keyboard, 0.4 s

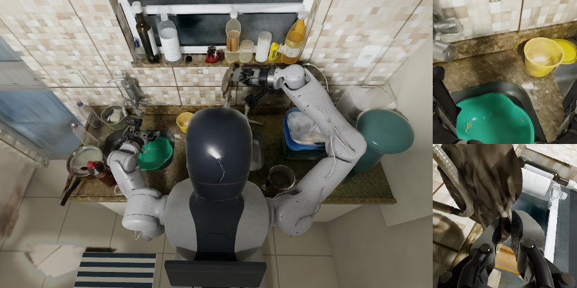R 60 703 727, -92 24 31, -31 -93 -20, 11. L -349 933 637, 29 27 92, 95 -3 -30, 121. Camera 1135, -2 87 49, 100 2 0

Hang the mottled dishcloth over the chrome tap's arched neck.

R> d22 f27 w6 k5 q1 j6 x11
